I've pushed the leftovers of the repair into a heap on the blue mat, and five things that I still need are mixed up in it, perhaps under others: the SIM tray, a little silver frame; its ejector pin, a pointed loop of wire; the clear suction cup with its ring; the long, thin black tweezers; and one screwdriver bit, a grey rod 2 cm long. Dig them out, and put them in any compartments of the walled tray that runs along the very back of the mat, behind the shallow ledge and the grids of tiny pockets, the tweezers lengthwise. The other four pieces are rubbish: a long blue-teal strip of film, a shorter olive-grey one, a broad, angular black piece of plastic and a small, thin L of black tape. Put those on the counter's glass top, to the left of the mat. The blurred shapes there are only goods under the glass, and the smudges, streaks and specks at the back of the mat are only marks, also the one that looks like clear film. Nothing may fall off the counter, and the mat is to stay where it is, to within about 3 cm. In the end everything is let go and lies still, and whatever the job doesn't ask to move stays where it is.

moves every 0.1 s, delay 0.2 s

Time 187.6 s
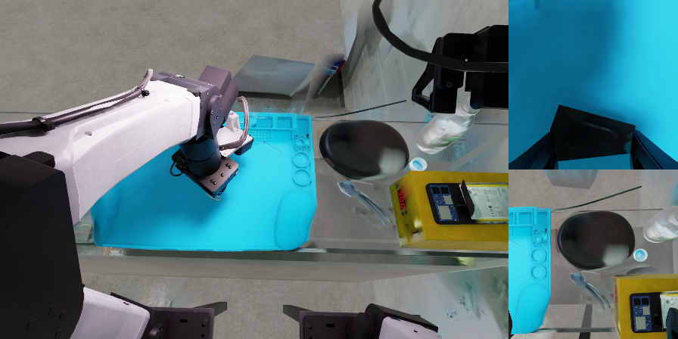C566 R560564300500589546600502496098 L479631299499600498577500437049

L502496500
L501500498
hold
hold
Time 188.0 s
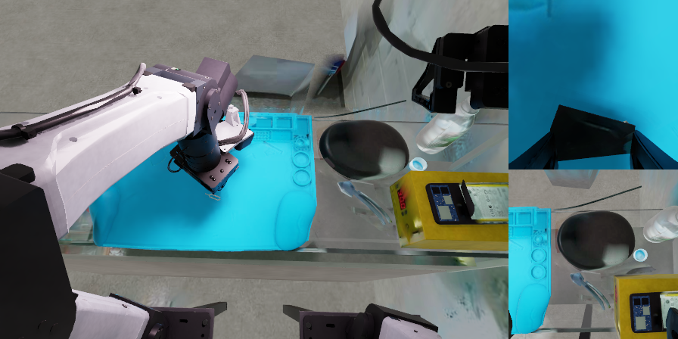C566 R560564300500589546600502496098 L480628299499600500577500437049

hold
L492500501
L483500502500498500500
L470500503
L460500503500498500500
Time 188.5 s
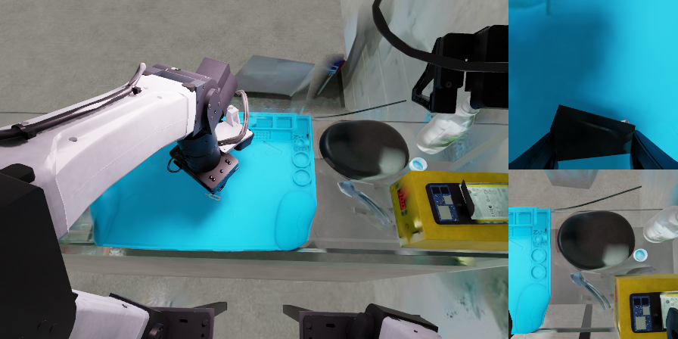C566 R560564300500589546600502496098 L479628299499600499577500437049

L456501501
L456503498499500500500
L457504497
L457504497
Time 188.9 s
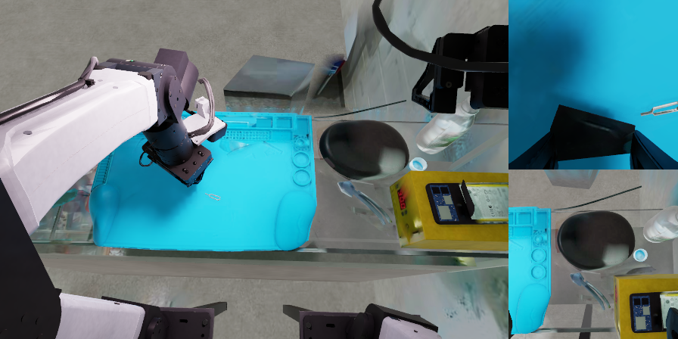C566 R560564300500589546600502496098 L467626302500600501581501441049

L457503497498502500500
L458503498498502500500
L458503500
L458502503498502500500
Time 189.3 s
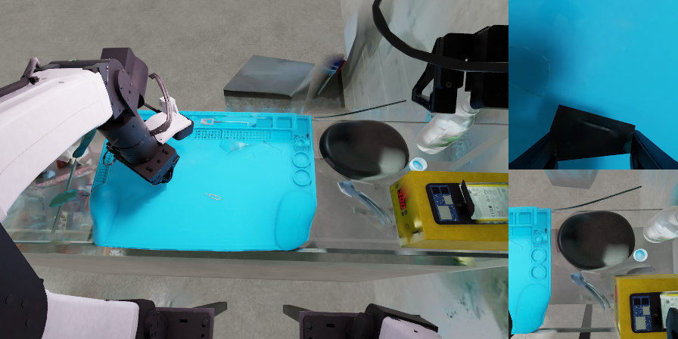C566 R560564300500589546600502496098 L452626303499600501583501444049

L457504504
L457506503497502500500
L458506501497502499500
L458506501497502499500
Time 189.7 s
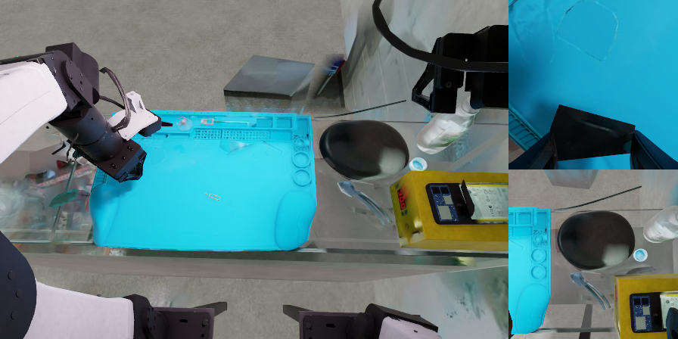C566 R560564300500589546600502496098 L437625304499600502584502445049

L458505502497502499500
L458506502497502499500
L458507502497501499500
L459508500497501499500
